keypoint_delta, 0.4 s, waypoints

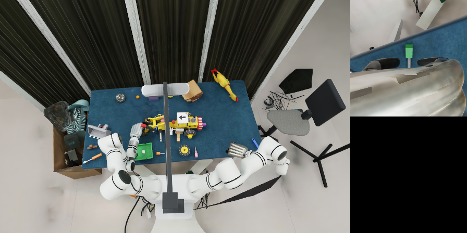R 371 1287 401, 6 98 18, -96 1 28, 31, tips -6 89 124, -20 116 148, -18 82 83, -33 77 73, -53 77 67. L -178 1284 555, 72 62 32, -27 -17 95, 8, tips -6 98 128, 14 106 155, 19 77 104, 39 77 99, 54 76 80. Camera 1356, 0 89 45, 100 0 0

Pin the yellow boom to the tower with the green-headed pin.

R501500500504500500492500503t500501499i500499500 L499509500502502493497500508t500500500i500500500r500500500
